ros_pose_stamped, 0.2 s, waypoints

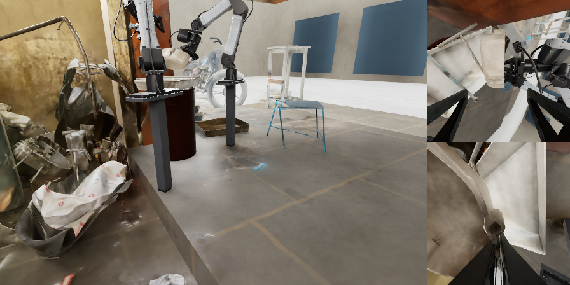R 213 -156 486, 6 63 -78, -18 -76 -63, 7. L 267 -16 616, -14 -69 -71, -11 -70 70, 97. Camera -615 963 495, 47 -82 -32, -87 -50 -2
right_pose: {position: {x: 0.2133, y: -0.1555, z: 0.4862}, orientation: {x: -0.938, y: 0.094, z: 0.003, w: 0.334}}
right_gripper: {position: 0.0071}
left_pose: {position: {x: 0.2670, y: -0.0161, z: 0.6164}, orientation: {x: 0.922, y: -0.078, z: -0.043, w: 0.377}}
left_gripper: {position: 0.0972}

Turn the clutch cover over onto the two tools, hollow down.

right_pose: {position: {x: 0.2287, y: -0.1421, z: 0.5182}, orientation: {x: -0.927, y: 0.067, z: -0.031, w: 0.367}}
right_gripper: {position: 0.0000}
left_pose: {position: {x: 0.2678, y: -0.0159, z: 0.6167}, orientation: {x: 0.922, y: -0.076, z: -0.043, w: 0.376}}
left_gripper: {position: 0.0980}
